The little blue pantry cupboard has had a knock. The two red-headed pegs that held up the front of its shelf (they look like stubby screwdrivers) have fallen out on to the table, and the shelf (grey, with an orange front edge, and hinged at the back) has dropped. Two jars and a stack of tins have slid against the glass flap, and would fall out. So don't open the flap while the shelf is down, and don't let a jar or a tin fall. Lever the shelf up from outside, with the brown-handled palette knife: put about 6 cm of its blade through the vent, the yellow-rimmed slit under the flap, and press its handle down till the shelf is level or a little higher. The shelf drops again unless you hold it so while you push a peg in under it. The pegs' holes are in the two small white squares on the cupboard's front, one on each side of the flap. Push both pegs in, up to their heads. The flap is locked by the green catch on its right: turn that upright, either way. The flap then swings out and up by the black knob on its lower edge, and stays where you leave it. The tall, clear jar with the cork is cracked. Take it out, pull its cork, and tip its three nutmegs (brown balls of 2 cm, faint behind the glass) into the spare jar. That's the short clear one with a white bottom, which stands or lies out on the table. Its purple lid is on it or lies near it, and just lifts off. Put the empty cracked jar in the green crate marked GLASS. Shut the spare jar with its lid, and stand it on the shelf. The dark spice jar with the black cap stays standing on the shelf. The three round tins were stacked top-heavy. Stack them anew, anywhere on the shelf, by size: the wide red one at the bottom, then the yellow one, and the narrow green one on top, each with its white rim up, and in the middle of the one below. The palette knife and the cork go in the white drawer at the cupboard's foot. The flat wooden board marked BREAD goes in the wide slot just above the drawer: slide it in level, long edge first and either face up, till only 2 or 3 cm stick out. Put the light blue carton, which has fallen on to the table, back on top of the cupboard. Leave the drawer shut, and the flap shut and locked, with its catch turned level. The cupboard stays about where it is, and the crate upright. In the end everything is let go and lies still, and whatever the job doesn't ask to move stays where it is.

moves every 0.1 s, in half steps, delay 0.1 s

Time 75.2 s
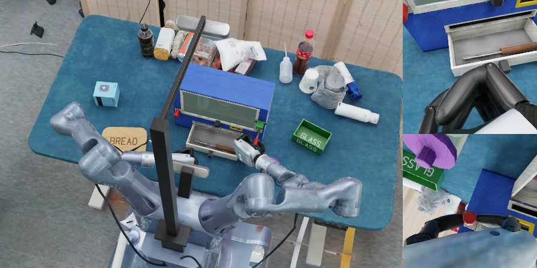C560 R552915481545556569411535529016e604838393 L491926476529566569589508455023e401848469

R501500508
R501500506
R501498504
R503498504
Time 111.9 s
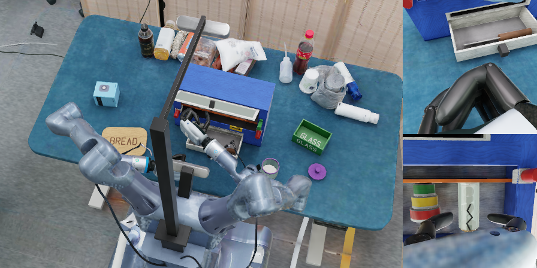C560 R500900505523520595403500523050e576873411 L485926469534568565586505450025e399846468

hold
hold
R502502502
R502502502
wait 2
R508502519
R511502537
R511496547
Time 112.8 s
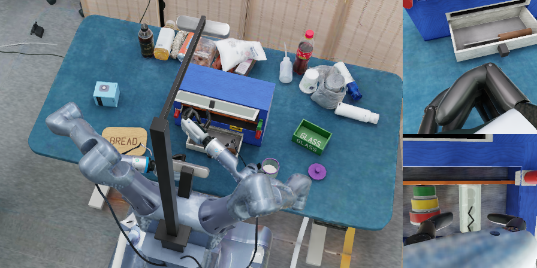C560 R502901509524521595403500524050e576872414 L485926469534568565586505450025e399846468

R508494545
R510494545
R510496545
R506496531
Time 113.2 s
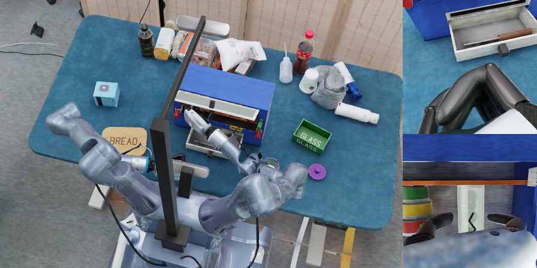C560 R504901518524521595403500524050e574870420 L485926469534568565586505450025e399846468

R501494518
R499496506502500500468
R500498502502500500468
R498500500500500500485
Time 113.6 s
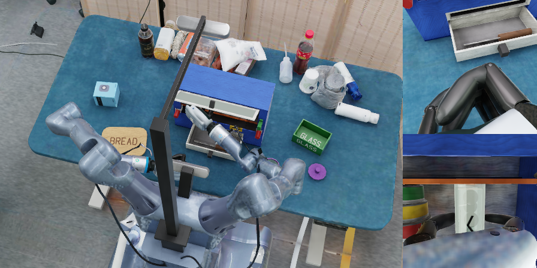C560 R505900521524519595403500524040e573869423 L485926469534568565586505450025e399846468

R498500500500500500487
R496500499500500500487
R496500499500500500487
hold
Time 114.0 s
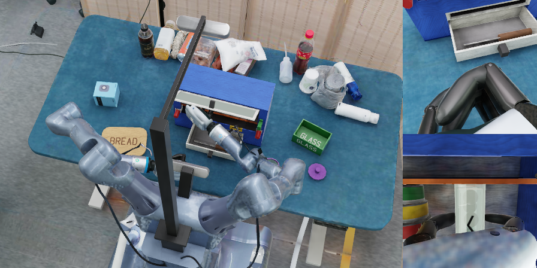C560 R505900521524519595403500525040e573869423 L485926469534568565586505450025e399846468

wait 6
R500494500
R500488500
R499486482
R495488464
